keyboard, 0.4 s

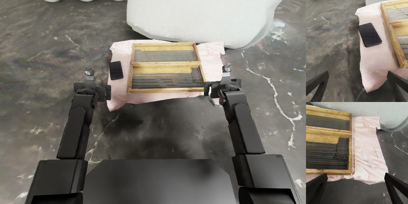R 305 502 399, 10 52 85, 98 -17 -1, 99. L -258 512 383, -11 55 83, 99 16 2, 99. Base. Camera 639, 1 86 51, 100 -1 0

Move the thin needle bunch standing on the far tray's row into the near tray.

B 20 -4 0.0
